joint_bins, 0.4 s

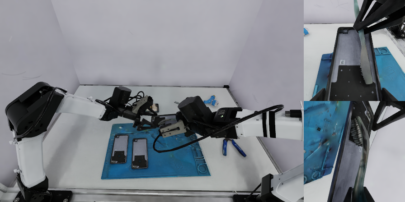R joints 59 82 56 -18 30 -75, 275 -111 179, 75 27 -60, 50 38 78, 15. L joints -39 112 65 15 51 24, 296 -4 141, -6 -94 -33, -100 6 1, 73. Camera -168 5 656, 76 1 -65, 2 -100 1

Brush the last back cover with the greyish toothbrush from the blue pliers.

117 151 147 135 122 124 0 128 128 128 127 128 128 170
